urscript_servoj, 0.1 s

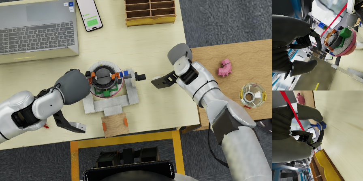R joints -46 -12 58 -35 73 22 7, 475 -256 13, 7 -39 -92, 99 15 1, 28, tips 68 94 117, 67 123 143, 46 91 76, 21 106 83, 1 113 79. L joints -55 33 -73 -109 -75 -36 -14, 370 122 252, 51 18 -84, -36 93 -2, 29, tips 59 -108 101, 56 -136 124, 32 -104 59, 13 -114 66, -8 -116 61. Camera 140 -43 1233, 20 -2 -98, -12 -99 0
servoj([-0.7956, -0.2029, 1.0164, -0.6038, 1.2706, 0.3796, 0.1142]) # right
rq_move(182) # right
set_thumb([0.068, 0.094, 0.117]) # right
set_index([0.067, 0.123, 0.143]) # right
set_middle([0.046, 0.091, 0.076]) # right
set_ring([0.021, 0.106, 0.083]) # right
set_little([0.001, 0.113, 0.079]) # right
servoj([-0.9671, 0.5689, -1.2822, -1.9041, -1.3092, -0.6247, -0.2362]) # left
rq_move(185) # left
set_thumb([0.059, -0.108, 0.101]) # left
set_index([0.056, -0.136, 0.124]) # left
set_middle([0.032, -0.104, 0.059]) # left
set_ring([0.013, -0.114, 0.066]) # left
set_little([-0.008, -0.116, 0.061]) # left

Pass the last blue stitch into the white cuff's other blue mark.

servoj([-0.7956, -0.2029, 1.0164, -0.6035, 1.2706, 0.3786, 0.1142]) # right
rq_move(185) # right
rq_move(179) # left
